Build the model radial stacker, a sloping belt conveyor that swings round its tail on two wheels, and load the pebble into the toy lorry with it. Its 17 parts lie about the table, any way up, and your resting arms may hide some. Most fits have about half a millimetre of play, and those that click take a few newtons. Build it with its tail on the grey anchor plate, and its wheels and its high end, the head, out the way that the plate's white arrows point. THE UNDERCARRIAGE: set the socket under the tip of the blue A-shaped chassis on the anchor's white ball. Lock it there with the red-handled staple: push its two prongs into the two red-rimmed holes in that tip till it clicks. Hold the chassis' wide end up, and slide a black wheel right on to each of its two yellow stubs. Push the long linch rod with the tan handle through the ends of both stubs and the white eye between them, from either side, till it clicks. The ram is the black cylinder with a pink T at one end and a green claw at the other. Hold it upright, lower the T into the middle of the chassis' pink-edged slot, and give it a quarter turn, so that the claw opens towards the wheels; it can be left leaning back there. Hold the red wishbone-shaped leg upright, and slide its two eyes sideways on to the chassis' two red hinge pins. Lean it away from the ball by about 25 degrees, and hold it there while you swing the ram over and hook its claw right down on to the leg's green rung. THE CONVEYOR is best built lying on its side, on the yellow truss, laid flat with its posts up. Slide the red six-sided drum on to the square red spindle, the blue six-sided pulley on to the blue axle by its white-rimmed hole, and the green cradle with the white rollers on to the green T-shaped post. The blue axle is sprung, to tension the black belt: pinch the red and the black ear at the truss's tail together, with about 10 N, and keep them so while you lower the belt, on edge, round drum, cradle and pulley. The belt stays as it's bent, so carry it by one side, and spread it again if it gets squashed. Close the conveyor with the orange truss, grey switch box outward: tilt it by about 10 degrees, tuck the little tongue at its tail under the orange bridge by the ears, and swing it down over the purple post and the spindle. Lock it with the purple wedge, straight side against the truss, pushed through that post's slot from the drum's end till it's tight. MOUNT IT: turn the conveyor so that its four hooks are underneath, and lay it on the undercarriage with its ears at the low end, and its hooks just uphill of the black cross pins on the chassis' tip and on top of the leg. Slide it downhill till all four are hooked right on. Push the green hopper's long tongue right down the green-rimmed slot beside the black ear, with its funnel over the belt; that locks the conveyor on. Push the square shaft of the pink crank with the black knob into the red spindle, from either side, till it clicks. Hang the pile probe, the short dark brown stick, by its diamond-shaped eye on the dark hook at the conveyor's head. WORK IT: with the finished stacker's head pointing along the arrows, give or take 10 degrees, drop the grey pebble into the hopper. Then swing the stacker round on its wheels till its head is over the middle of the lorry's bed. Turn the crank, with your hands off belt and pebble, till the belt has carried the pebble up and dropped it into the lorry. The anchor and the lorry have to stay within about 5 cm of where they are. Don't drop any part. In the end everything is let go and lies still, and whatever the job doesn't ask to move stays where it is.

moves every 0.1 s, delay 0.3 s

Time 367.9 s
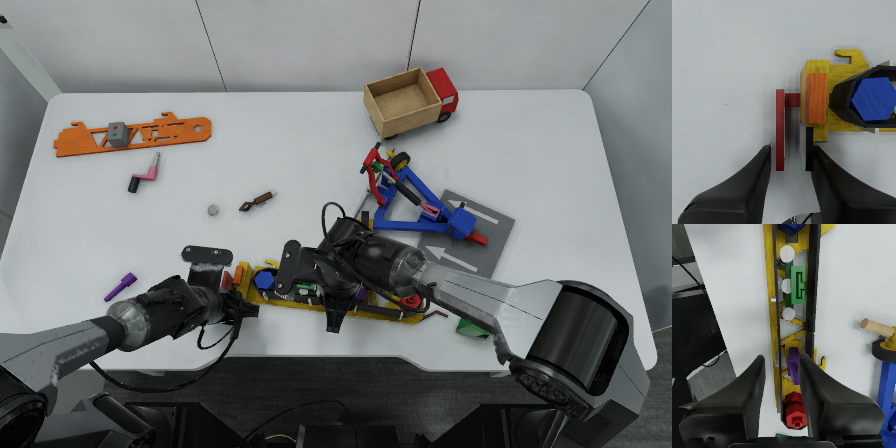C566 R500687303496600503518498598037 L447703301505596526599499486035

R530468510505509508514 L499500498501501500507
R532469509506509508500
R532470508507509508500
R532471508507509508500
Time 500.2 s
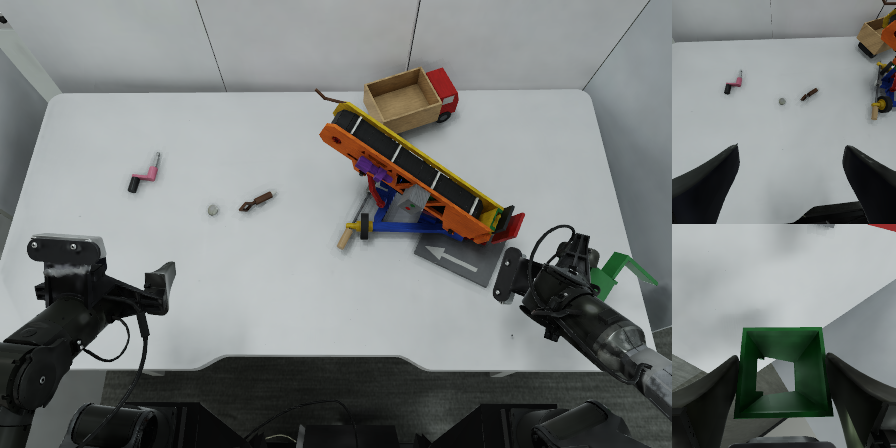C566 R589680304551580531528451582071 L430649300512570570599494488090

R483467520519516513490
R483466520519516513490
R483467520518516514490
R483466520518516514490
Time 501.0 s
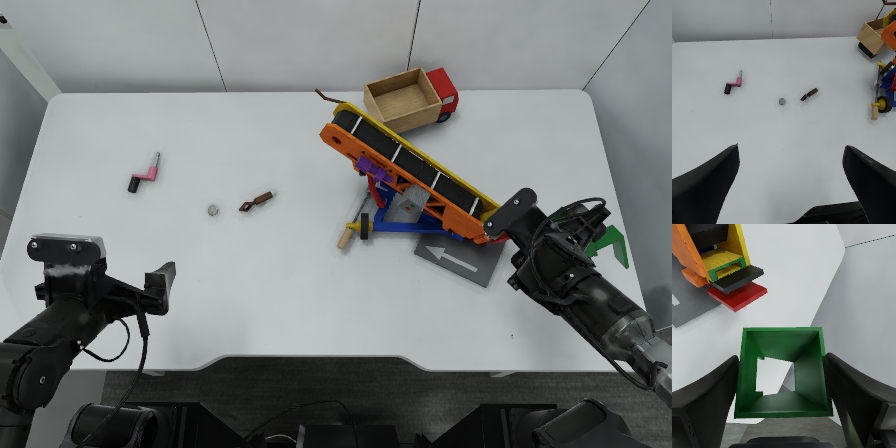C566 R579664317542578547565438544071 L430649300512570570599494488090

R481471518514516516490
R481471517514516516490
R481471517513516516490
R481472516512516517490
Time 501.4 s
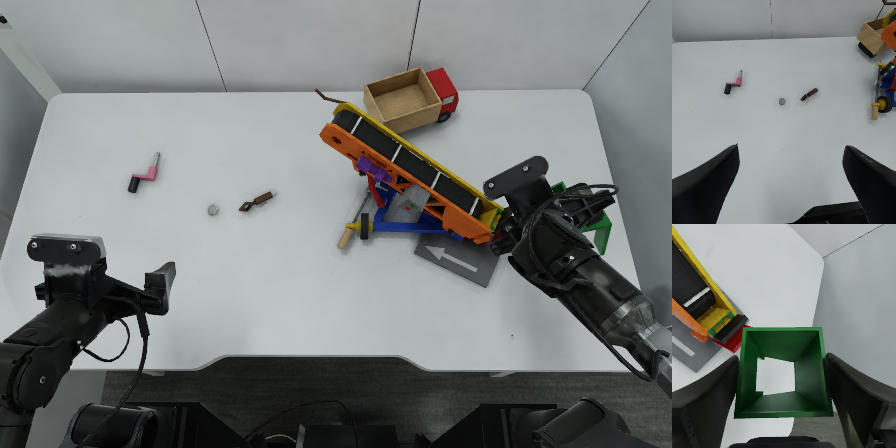C566 R574656324538576553581445521071 L430649300512570570599494488090

R481473516512516517490
R482475514512516517490
R483476513511516517490
R484478511511517517490
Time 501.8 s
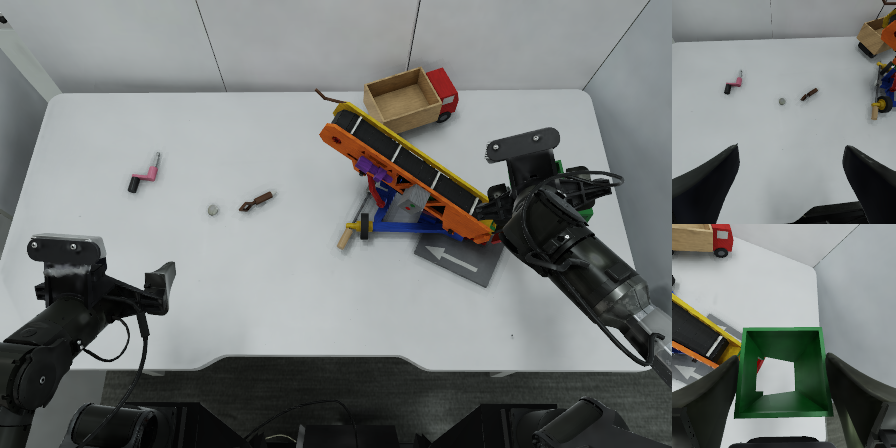C566 R568648330534574558591459499071 L430649300512570570599494488090

R485479510510517517490
R487483507509518517490
R490485505508518517490
R492492502506515514490
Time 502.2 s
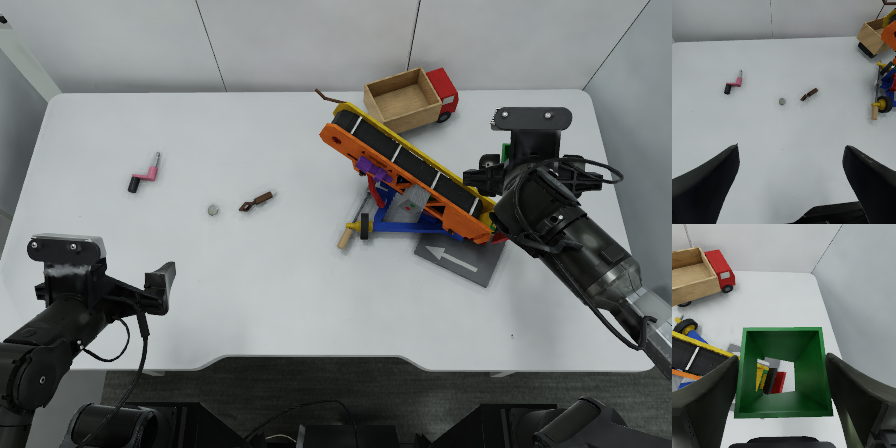C566 R563643334531573561595477479071 L430649300512570570599494488090

R493497501505511510490
R494501500503508507490
R495500500502505504490
R496498500501502502490
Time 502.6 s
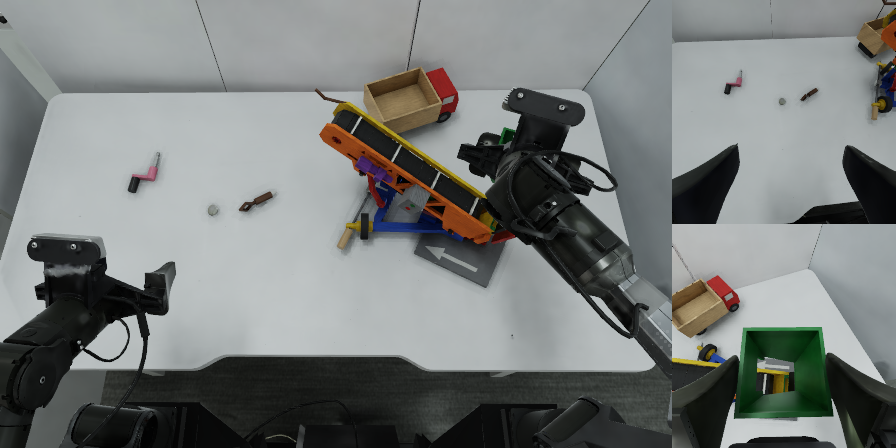C566 R561640336531573561592495460071 L430649300512570570599494488090

R497497500
R497496500
R497496499
R497496500
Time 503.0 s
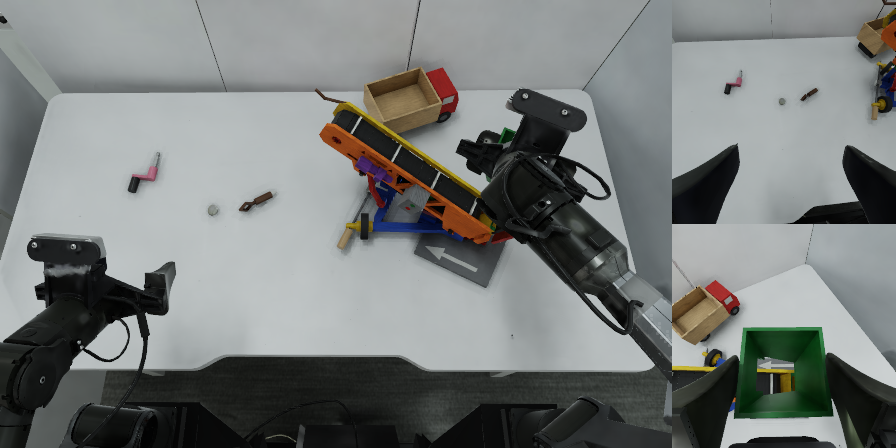C566 R560641336531573561589500455071 L430649300512570570599494488090

R497497500
R498497500
R499497500
R500498500
hold
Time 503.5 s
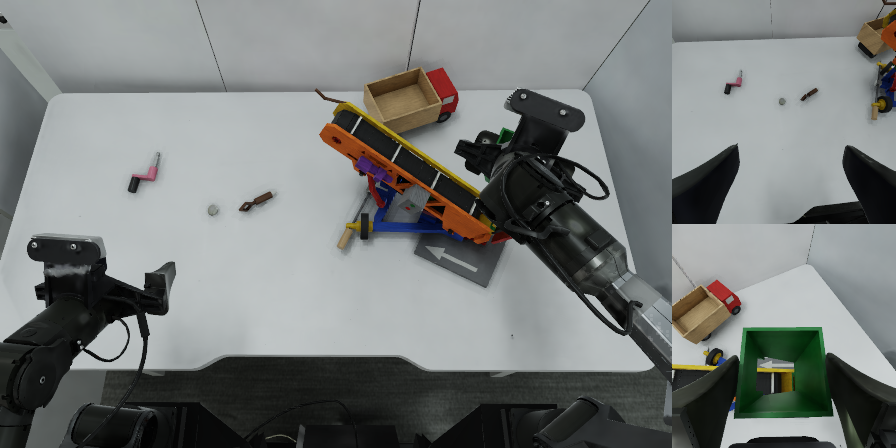C566 R560641336530573561589500455071 L430649300512570570599494488090

hold
hold
R498503499500500499490
R497506499500500498490
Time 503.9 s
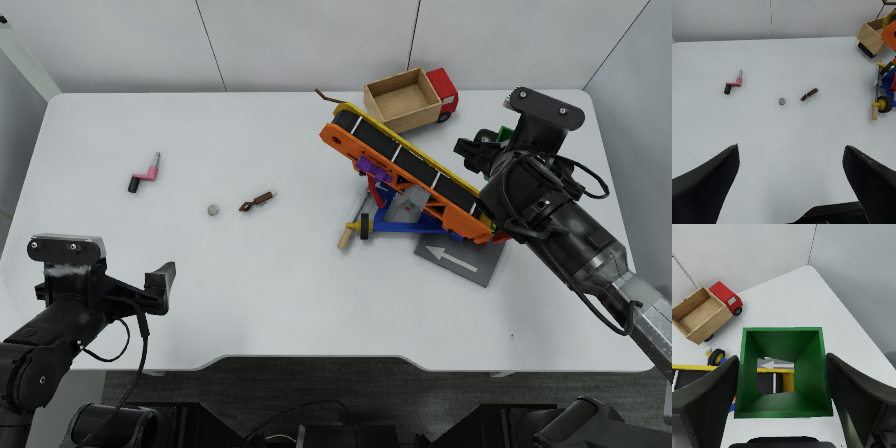C566 R559641336530573562589501455071 L430649300512570570599494488090

R497509499
R499508499
R502509499
R503509499
R503509500
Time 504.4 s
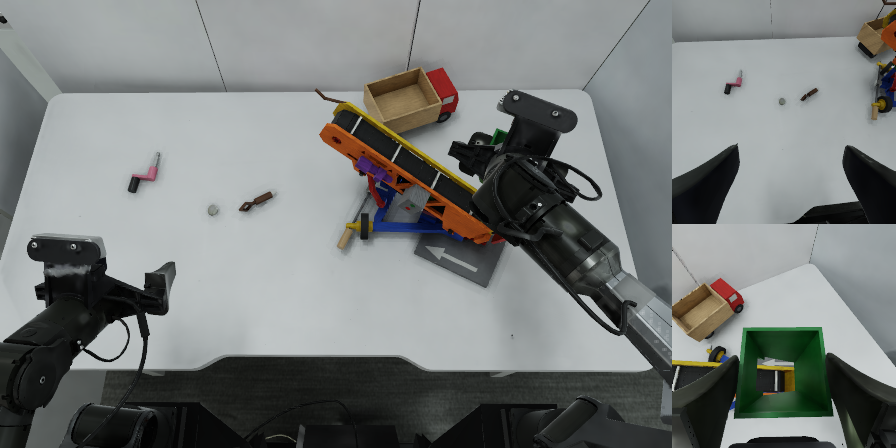C566 R558642336530573561590500456071 L430649300512570570599494488090

R502507501
R501505502
R501504502
R501503502
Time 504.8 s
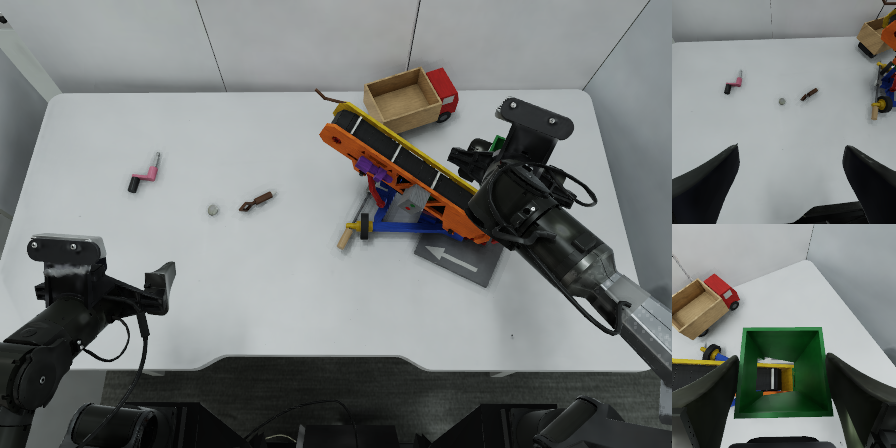C566 R558644335532573560589499455071 L430649300512570570599494488090

R501502501
R501502501
R501502501
hold
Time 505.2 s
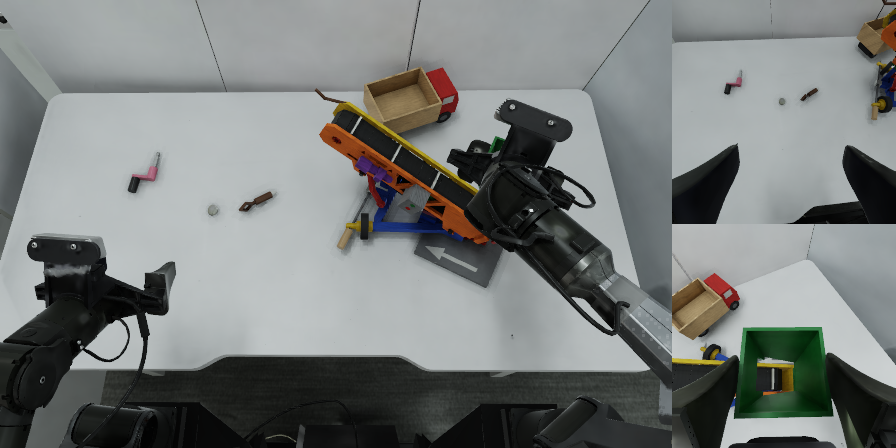C566 R558645335531573560589499455071 L430649300512570570599494488090

hold
hold
hold
hold
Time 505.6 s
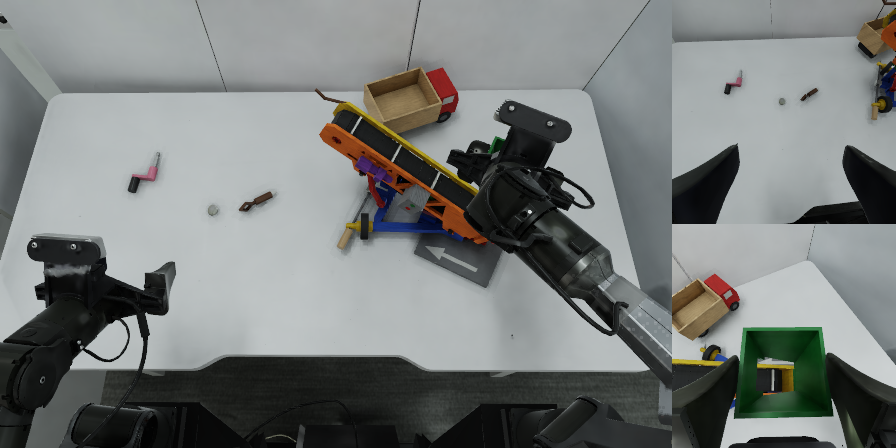C566 R558646336532573561589499455071 L430649300512570570599494488090

hold
R500500500501500499490
R499502500
R499503501
R498505501
R497507502
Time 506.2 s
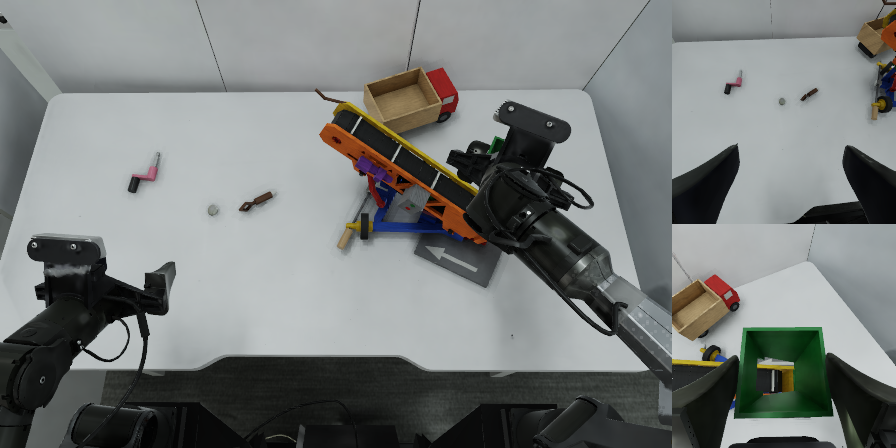C566 R558646336532572562589499455071 L430649300512570570599494488090

R497509502
R497510502
R497507501
R498504501
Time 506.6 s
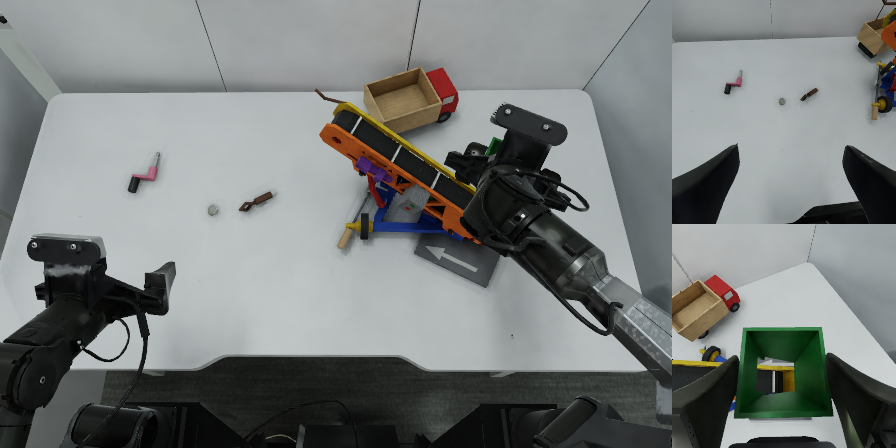C566 R558647336532571562589499455071 L430649300512570570599494488090

R499502500
hold
hold
R498507501500500501490
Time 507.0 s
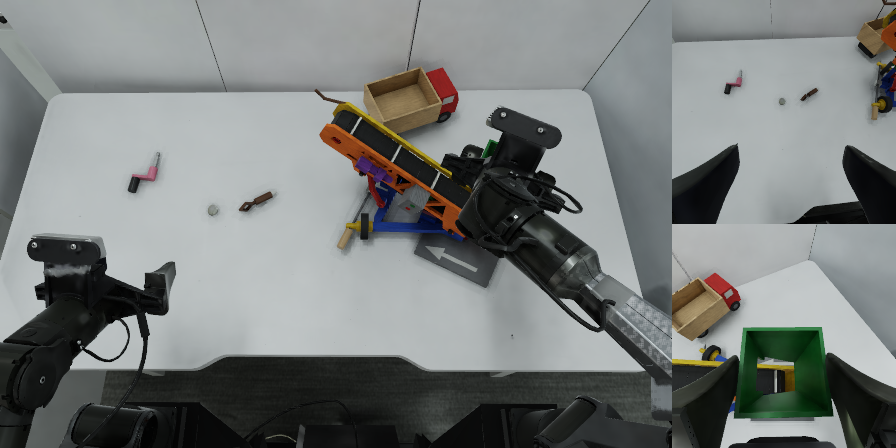C566 R557649336532571562589499455071 L430649300512570570599494488090

R497512501
R496515502501500502490
R496514502
R497512502
R498507501
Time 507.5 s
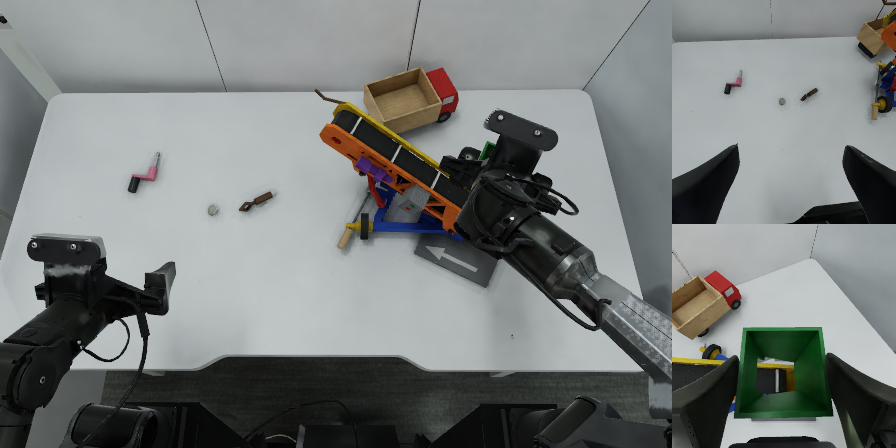C566 R557651337531572562589500455071 L430649300512570570599494488090

R498507501
R497509501
R497511502
R497512502
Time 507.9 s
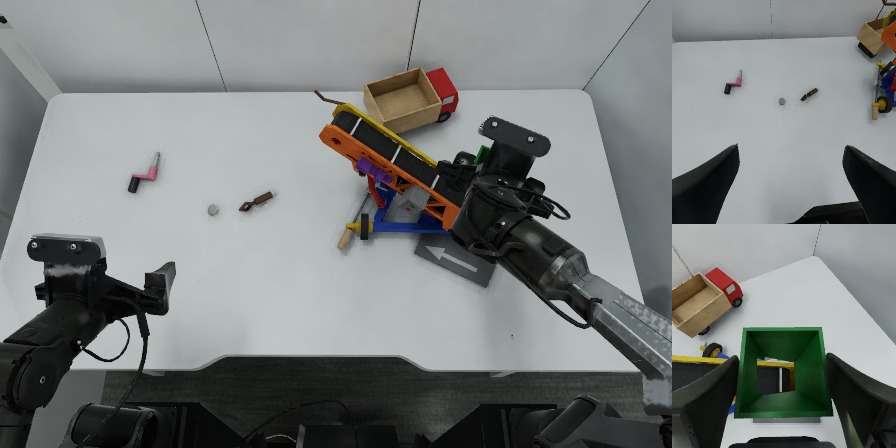C566 R556654337531571563590500456071 L430649300512570570599494488090

R497510501
R498507501
R499505500
R500505500
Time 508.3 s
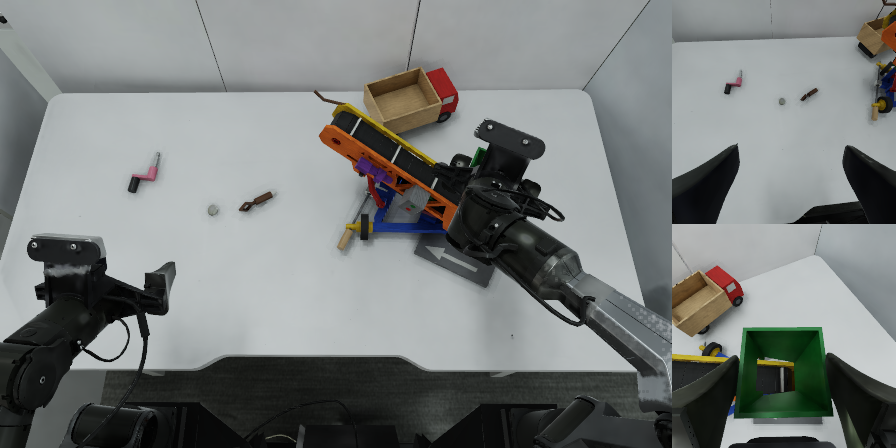C566 R555655337531571563590500456071 L430649300512570570599494488090

R500505500
R499504500
R499504500
R499503500
hold
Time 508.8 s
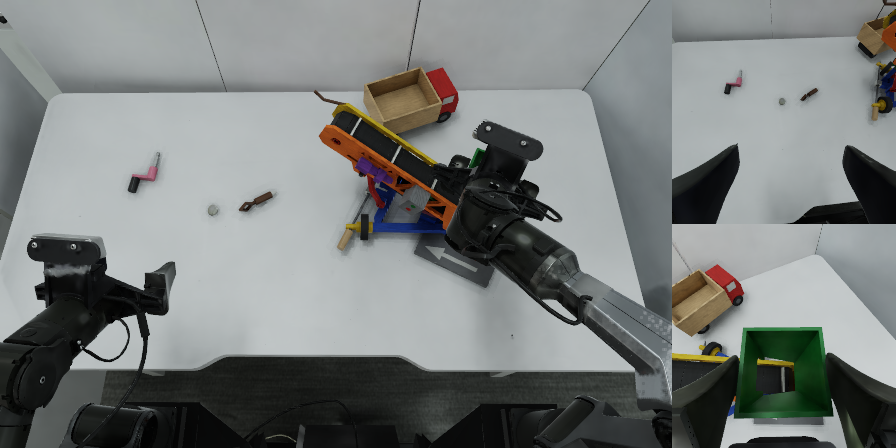C566 R555656338531571564590500456071 L430649300512570570599494488090

hold
hold
hold
R499505500
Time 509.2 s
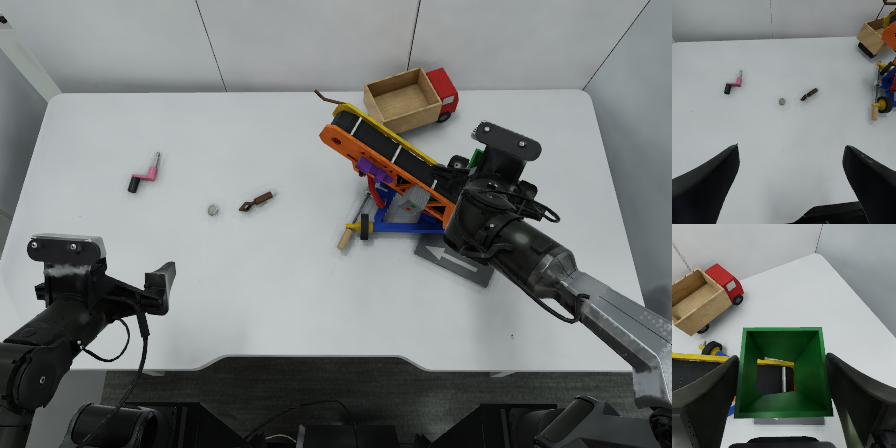C566 R555657338531571563590500456071 L430649300512570570599494488090

R497509501
R496512502
R496513502
R498509502
R498508501
R498507501
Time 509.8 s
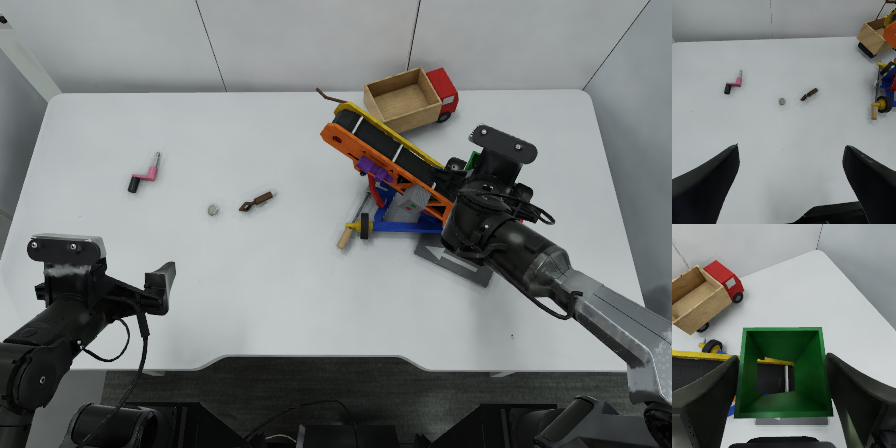C566 R554660338531571563589501455071 L430649300512570570599494488090

R498507501
R498507502
R497506501499500498490
R497507501
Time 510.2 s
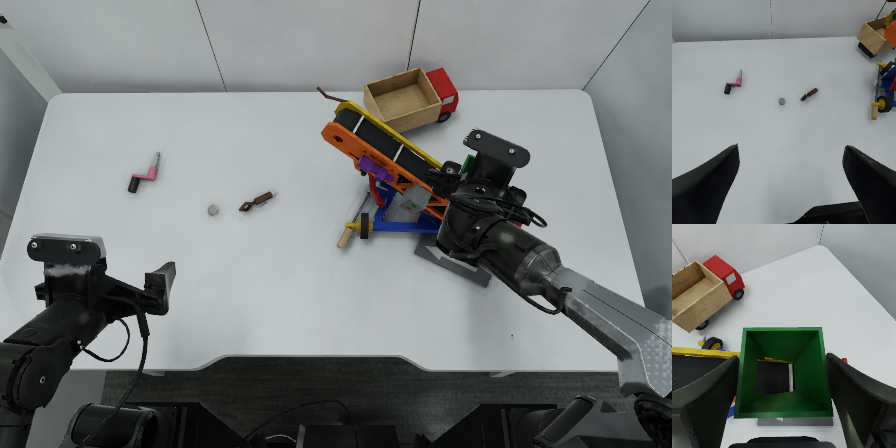C566 R553663339530571563589501455071 L430649300512570570599494488090

R498504501
R499502501
hold
hold
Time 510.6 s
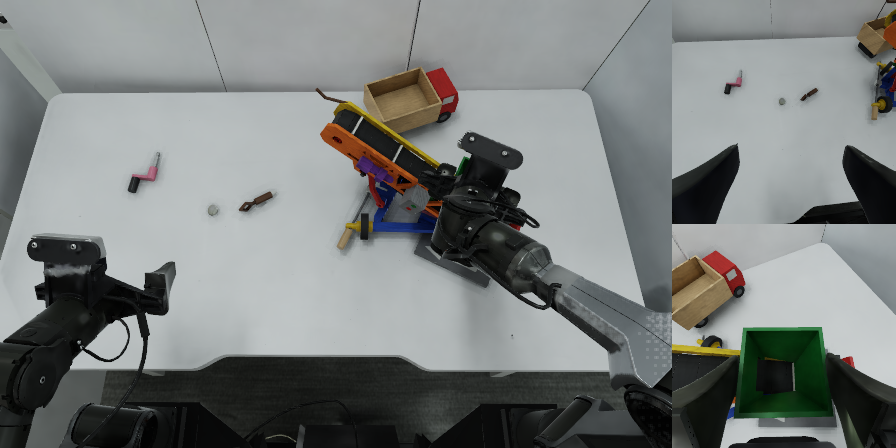C566 R552665339531571563590501455071 L430649300512570570599494488090

hold
R500502500
hold
hold
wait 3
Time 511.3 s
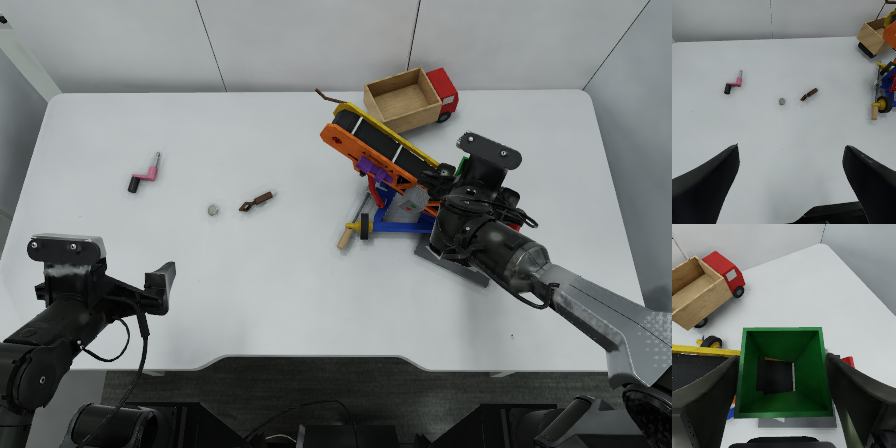C566 R552665339531571563589500455071 L430649300512570570599494488090

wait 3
R500502500500500500514
R500502500500500500512
R500502500500500500510
R501497500
R502493500
R502494500
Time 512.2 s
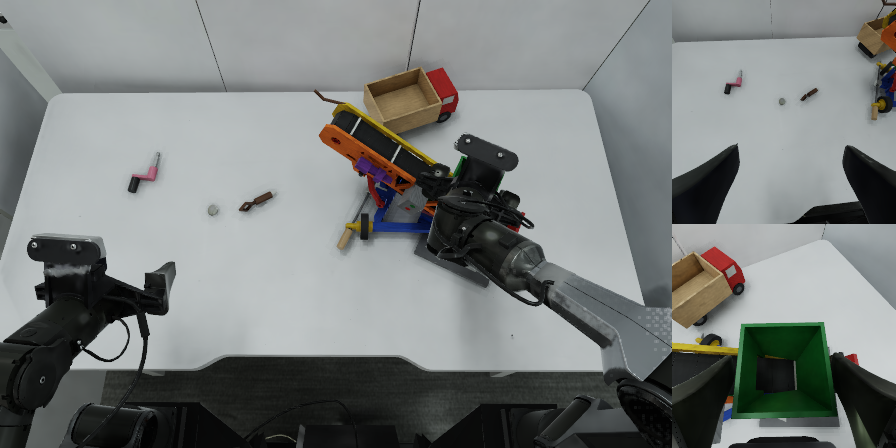C566 R551667339531572562589500455082 L430649300512570570599494488090

R502494500
R501494500
R501495500
R501497500
R501498500
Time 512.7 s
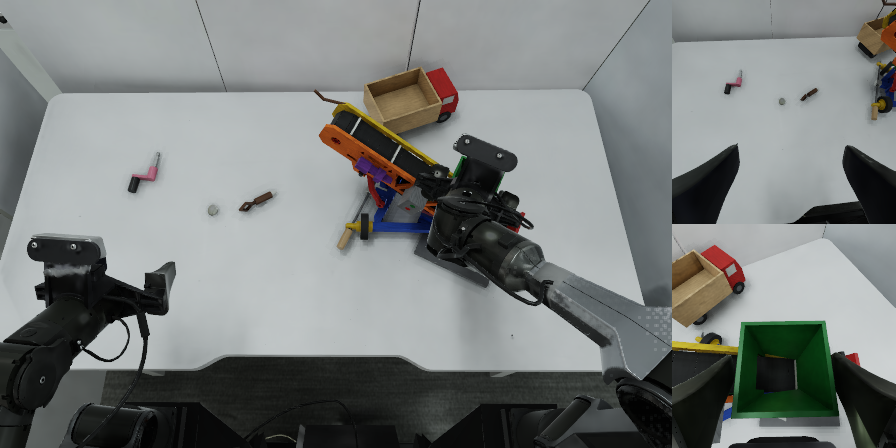C566 R551667339531572562589500455082 L430649300512570570599494488090

hold
hold
hold
hold
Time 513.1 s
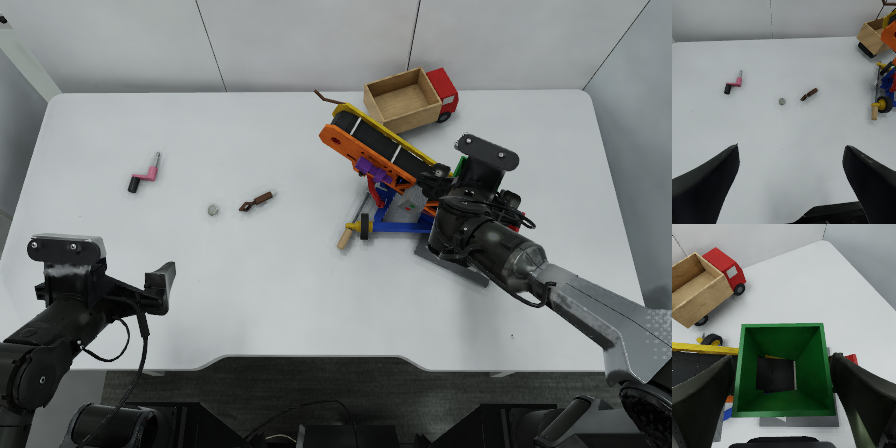C566 R551666339531572563590501456082 L430649300512570570599494488090

R497493495 L498498515497501502460
R495487489 L497496530493501504460
R493484486 L496493537493502506460
R490485482499499502500 L493493541494501505474
R489487480497498503500 L489496542494499505487
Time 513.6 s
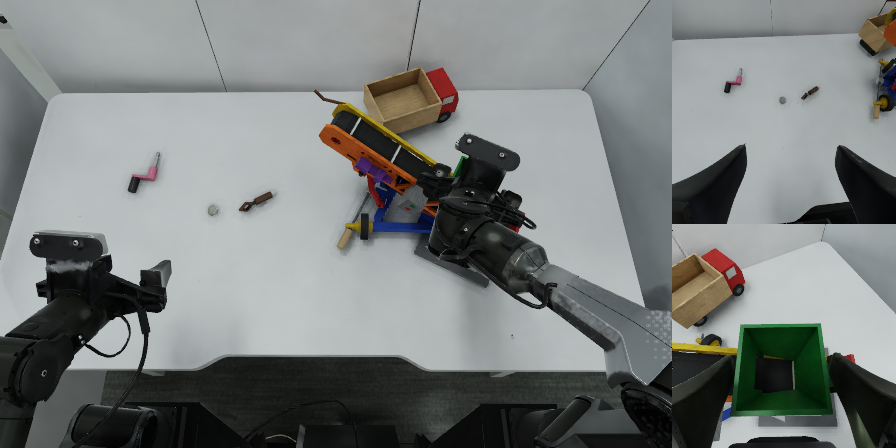C566 R551665339531571563590500456082 L430649302512573567599495488067

R488488479496497504500 L488499544493499504500
R498489475495496507508 L487502544494498504500
R507491472494496510508 L485505543494499503500
R514493469493496512505 L484508542494499503500
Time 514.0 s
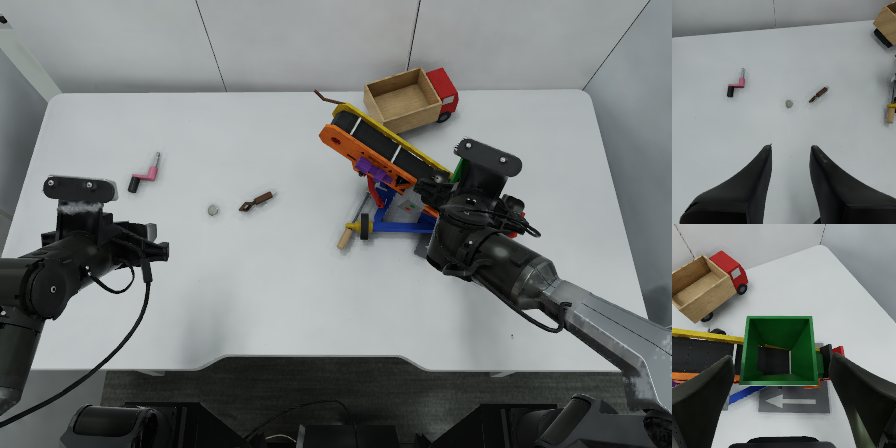C566 R549660333530572563590500457082 L428649315509580559599498488032

R520496470494498513500 L483509541495499503500
R524497471495500513500 L484511540495499502500
R525497473496501514500 L483513539495498501500
R524497473498502514500 L482515537495499501500
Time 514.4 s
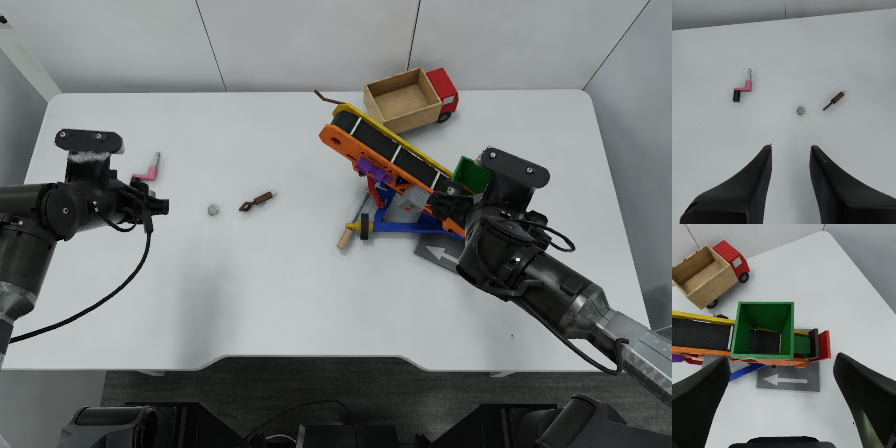C566 R553655324521577560592506460090 L424653329505586551599500489032

R523498473501502515500 L482517536495499501500
R522498473502502515500 L483518534496499501500
R518497474504502515500 L483520533496499500500
R513496475506501514500 L482522532496499500500
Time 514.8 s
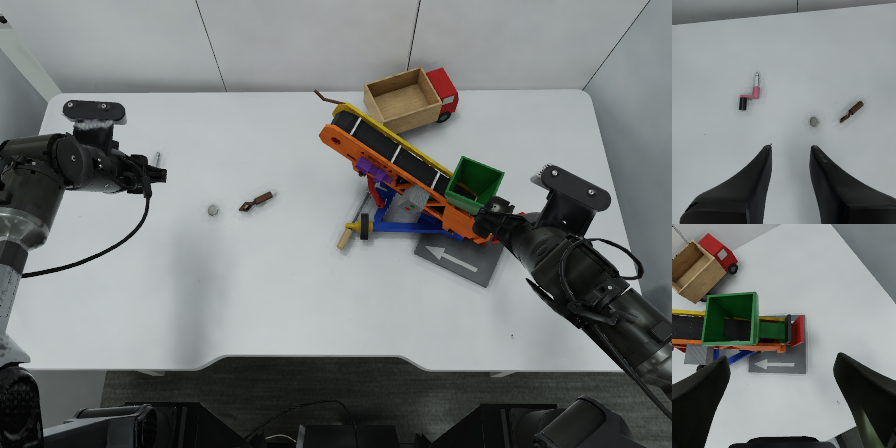C566 R563653315512581558589517457090 L419659341503590544600501491032

R510496476508501514500 L482522532496499500500
R501495482509498513500 L482524530496500500500
R491494487509495512500 L483525528497500500500
R485492491510493511500 L483526527497500500500
